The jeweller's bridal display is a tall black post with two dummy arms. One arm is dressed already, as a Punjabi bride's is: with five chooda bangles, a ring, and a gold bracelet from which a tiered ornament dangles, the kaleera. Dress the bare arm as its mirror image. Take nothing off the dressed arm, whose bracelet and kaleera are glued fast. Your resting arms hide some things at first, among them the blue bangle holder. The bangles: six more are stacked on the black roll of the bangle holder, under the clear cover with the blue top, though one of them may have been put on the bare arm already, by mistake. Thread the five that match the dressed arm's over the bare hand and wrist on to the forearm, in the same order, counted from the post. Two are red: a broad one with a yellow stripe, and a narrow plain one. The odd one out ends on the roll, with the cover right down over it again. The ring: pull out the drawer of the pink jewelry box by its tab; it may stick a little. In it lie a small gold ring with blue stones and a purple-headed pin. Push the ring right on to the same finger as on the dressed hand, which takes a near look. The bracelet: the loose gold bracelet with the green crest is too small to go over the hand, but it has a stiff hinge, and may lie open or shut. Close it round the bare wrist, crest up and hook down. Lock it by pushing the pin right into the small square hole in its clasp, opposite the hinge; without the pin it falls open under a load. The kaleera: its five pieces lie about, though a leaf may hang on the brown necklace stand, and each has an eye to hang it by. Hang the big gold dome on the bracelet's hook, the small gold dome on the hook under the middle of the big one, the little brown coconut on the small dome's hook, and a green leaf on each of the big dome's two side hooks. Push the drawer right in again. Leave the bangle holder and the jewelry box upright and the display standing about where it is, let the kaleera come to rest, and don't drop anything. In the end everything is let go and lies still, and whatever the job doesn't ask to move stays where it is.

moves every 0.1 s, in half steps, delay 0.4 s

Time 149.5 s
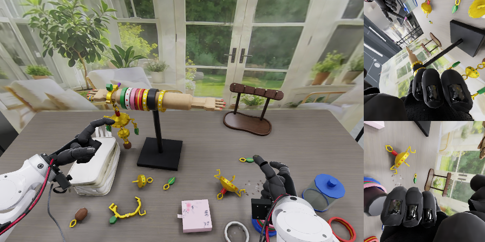C543 R549616326451511586432433470087e577598200 L444604337599497487513508599093e392595227

R555520475492502484500
R567526469490504480500
R543518482492504487500
R543518482494504488500
R555522478492504484500
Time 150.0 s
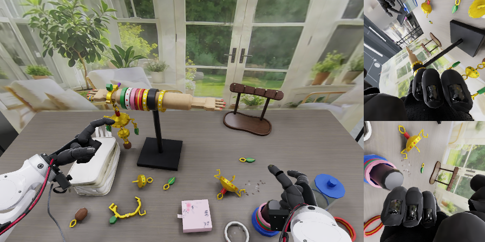C543 R563621319456524586423441476087e584590195 L444604337599497487513508599093e392595227

R568532470488504482500e533462489
R543520482493502490500e525472496
R543522482492502487500
R555526478490504483500
R567534472490504480500
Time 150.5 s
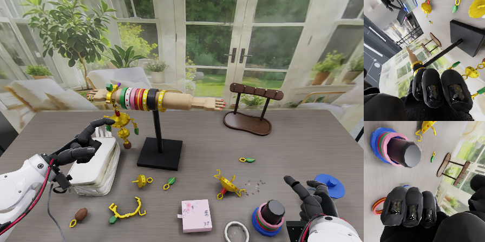C543 R575626313462535586415450483087e589584192 L444604337599497487513508599093e392595227

R542520483494502488500
R542524483492502487500
R553530481490504483500
R568538475488506479500
R542524483494504488500
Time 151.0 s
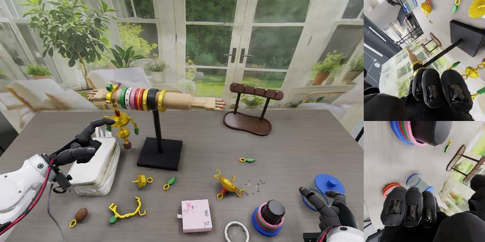C543 R587632309468545584410458488087e593579191 L444604337599497487513508599093e392595227

R541526485494502488500
R552534483490504483500e515492513
R562544478487504481500
R535526489492502487500
R537526490493502485500
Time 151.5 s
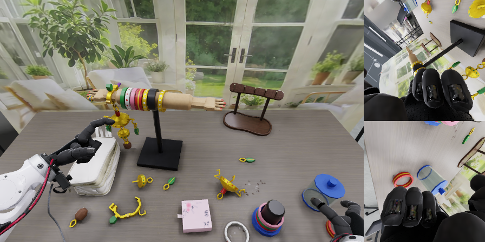C543 R597639305476553581405469492087e596576191 L444604337599497487513508599093e392595227

R545536488490504483500
R552544483488504482500
R536528491493504485500
R526526494494504488500
R522526496494502488500
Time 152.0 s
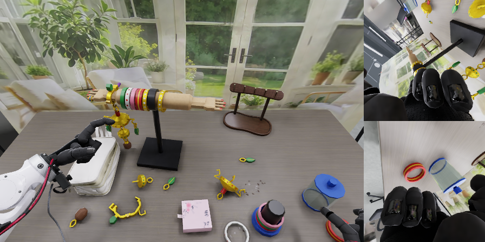C543 R608646301485562577402481497087e597576193 L444604337599497487513508599093e392595227

R524524495493502490500
R520520497494502491500
R516514499496502492500
R512514497497502493500
R511512498
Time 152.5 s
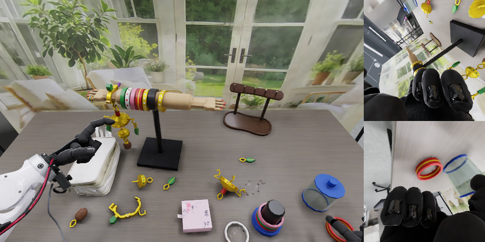C543 R615654299495568573400492500087e597579196 L444604337599497487513508599093e392595227

R510512497498502496500e505502511
R511510498496502495500e505502514
R510508500496500495500
R506504502
hold
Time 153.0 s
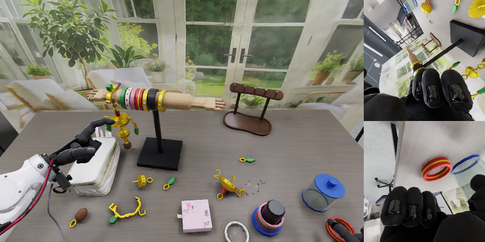C543 R619658297500571571400498502087e597581199 L444604337599497487513508599093e392595227

hold
hold
hold
hold
hold
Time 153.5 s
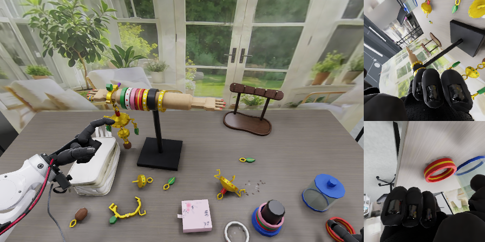C543 R620659298501572570400500502087e597581200 L444604337599497487513508599093e392595227

hold
R501516498493500500500
R502528497488500499500
R501528498490500500500
R500522500
R499520502
R497520500
R497518500
R497516500
R498516499
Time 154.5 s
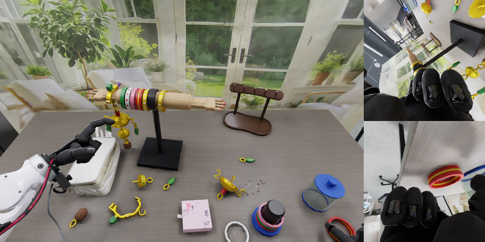C543 R621664297502576565400501502087e597583203 L444604337599497487513508599093e392595227

R498514499
R498510499500500500495e504500508
R499504502500500500495e506498509
R500500503500500500492
R499500502500500500492
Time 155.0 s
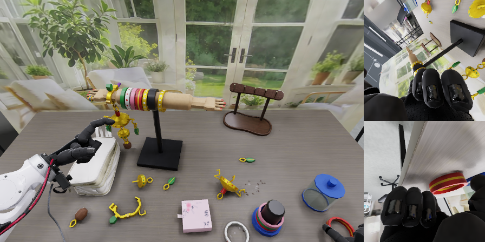C543 R620668297502576565400501502087e596585204 L444604337599497487513508599093e392595227

R500500500500500500492
R500500500499500502492
R500500500500500500492
R500500500500500500492
R498500499500500500495
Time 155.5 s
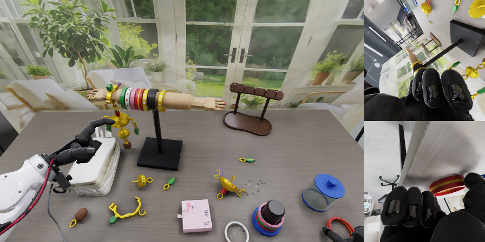C543 R620669297502576565400501502075e596585205 L444604337599497487513508599093e392595227

R498500499500500500495
R500500500500500500506
hold
hold
hold
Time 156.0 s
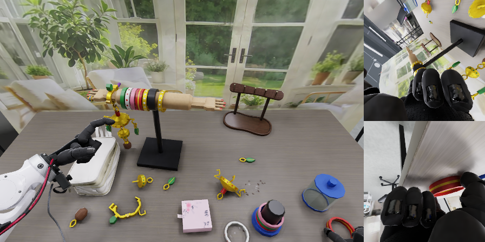C543 R620669297502576565400501502070e597584205 L444604337599497487513508599093e392595227

R500460500
R500420500
R476418500507500515500
R450438494513502529500
R435456495514500532500
R436460503513500529500
R450470504508500523500e508478489
R451472509509500521500e509482494
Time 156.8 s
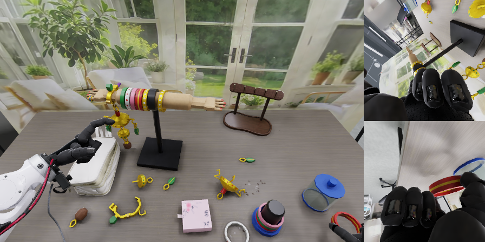C543 R617657297497574567400493503070e600578201 L444604337599497487513508599093e392595227

R444468519511498523500
R444470519511498523500
R444470523510498520500
R441470527511496523500
R438466532512496524500
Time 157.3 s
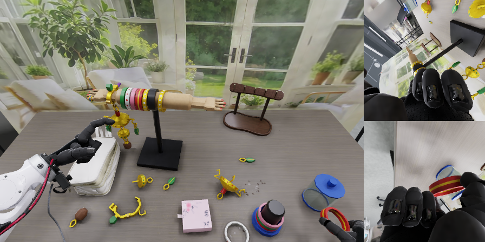C543 R601648298479564574405468501070e600573195 L444604337599497487513508599093e392595227

R444464533512498521500
R441466537512496521500
R442466539512496521500
R444466541512496521500
R444464543512494521500e501518523
